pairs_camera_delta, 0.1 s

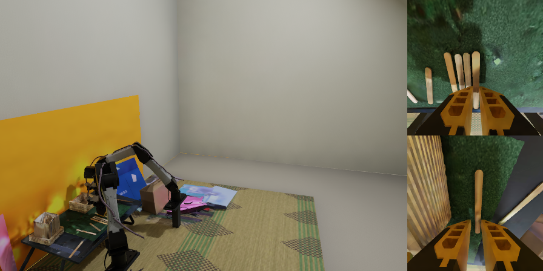R -636 393 1710, -11 94 32, 14 -30 94, 16. L -568 450 1550, -12 94 32, 31 -27 91, 8. Camera 855, 0 -97 -25

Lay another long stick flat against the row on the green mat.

R: position x=+2 y=+10 z=+5 rotation rx=+0.6 ry=+0.5 rz=-0.8 grip=+1 | L: position x=+1 y=+8 z=+0 rotation rx=-0.4 ry=+0.3 rz=-0.2 grip=-3
